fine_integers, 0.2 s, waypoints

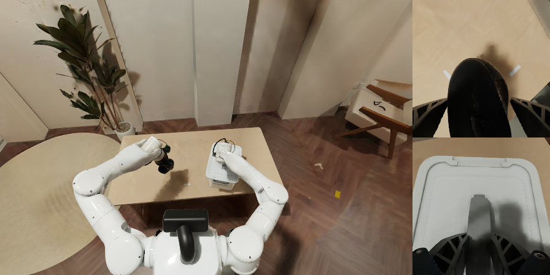R 566 -200 200, 47 -15 -87, -23 -97 5, 24. L 505 171 209, 20 -16 -97, -62 -79 0, 70. Camera -129 -52 1206, 65 -2 -76, -1 -100 2
56620,-20018,20018,29218,-3246,7635,2428,50522,17076,20887,28665,-9917,3741,7049

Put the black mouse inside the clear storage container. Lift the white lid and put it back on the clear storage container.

56090,-15880,19981,29289,-3137,7649,781,51094,13793,21826,28595,-10277,3924,4992
